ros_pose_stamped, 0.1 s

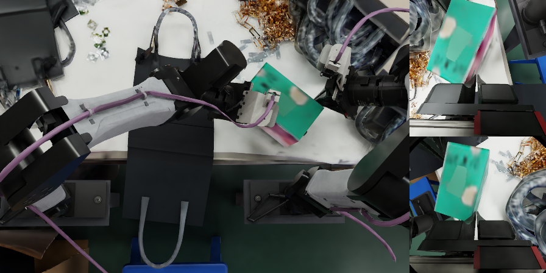R 207 -294 88, 19 68 -71, 91 -39 -13, 2. L 189 -135 68, -9 -75 -66, -95 26 -16, 3. Camera 5 -1 852, 16 -7 -99, -1 -100 7
right_pose: {position: {x: 0.2068, y: -0.2943, z: 0.0878}, orientation: {x: -0.784, y: -0.491, z: -0.281, w: 0.257}}
right_gripper: {position: 0.0019}
left_pose: {position: {x: 0.1889, y: -0.1346, z: 0.0679}, orientation: {x: 0.526, y: -0.743, z: 0.306, w: 0.280}}
left_gripper: {position: 0.0026}

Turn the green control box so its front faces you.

right_pose: {position: {x: 0.1815, y: -0.2924, z: 0.0831}, orientation: {x: -0.821, y: -0.424, z: -0.267, w: 0.274}}
right_gripper: {position: 0.0021}
left_pose: {position: {x: 0.2180, y: -0.1423, z: 0.0752}, orientation: {x: 0.514, y: -0.740, z: 0.337, w: 0.271}}
left_gripper: {position: 0.0016}
